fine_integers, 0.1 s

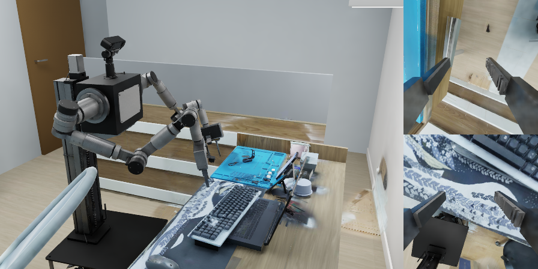R 598 -171 103, 20 6 -98, 27 -96 -1, 67. L 520 314 7, 31 -5 -95, -94 -14 -30, 49. Base. Camera 930 -1493 809, -24 91 -34, 97 26 0
59823,-17099,10263,-30590,-4263,-3290,6667,51981,31414,658,-22187,19317,-3999,4946,0,0,0

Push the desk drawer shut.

done
